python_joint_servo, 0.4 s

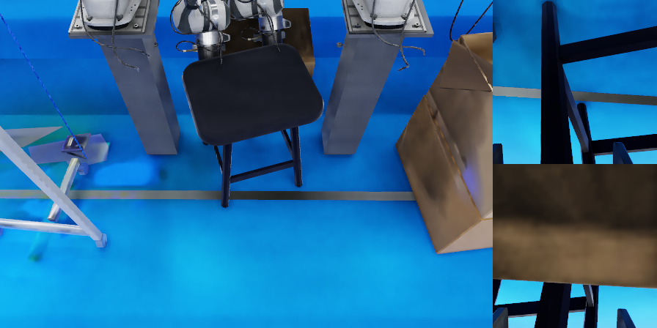R joints 86 92 -14 -98 89 130 -15, 44 -106 325, -59 -9 -80, 12 -99 3, 89. L joints -105 92 15 -109 -118 125 17, -27 137 328, -54 -2 -84, 6 -100 -2, 89. Camera -1012 -10 1449, 51 1 -86, 0 -100 -1
right.servo_j([1.504, 1.611, -0.248, -1.702, 1.554, 2.265, -0.262])
right.gripper.move(0.089)
left.servo_j([-1.824, 1.609, 0.261, -1.901, -2.065, 2.183, 0.289])
left.gripper.move(0.089)

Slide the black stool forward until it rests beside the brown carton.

right.servo_j([1.497, 1.618, -0.263, -1.695, 1.514, 2.279, -0.291])
left.servo_j([-1.833, 1.630, 0.253, -1.887, -2.126, 2.278, 0.326])
